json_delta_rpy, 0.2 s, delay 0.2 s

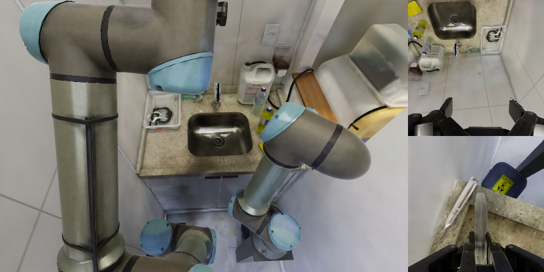R 414 -423 56, -1 -11 -99, -34 94 -10, 17. L 367 68 789, 71 6 -71, 2 100 10, 88. Camera -123 48 1062, 55 -1 -84, -4 -100 -2

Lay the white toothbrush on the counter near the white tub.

{"right": {"position": {"x": 19.6, "y": 57.6, "z": 5.4}, "rotation": {"roll": 1.2, "pitch": -1.0, "yaw": 3.1}, "grip": 0.00}}
